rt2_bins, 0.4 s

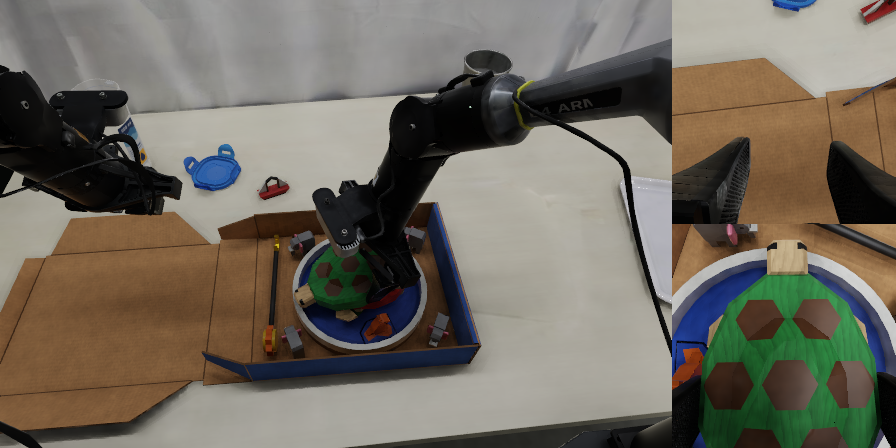R 259 -11 74, -10 31 -95, 94 34 2, 92. L 317 259 164, 40 -6 -92, -17 -99 -1, 44. Camera -49 37 548, 63 -4 -78, -9 -100 -2

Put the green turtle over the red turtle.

0 132 114 128 128 128 128 26 128 128 128 128 128 128 141
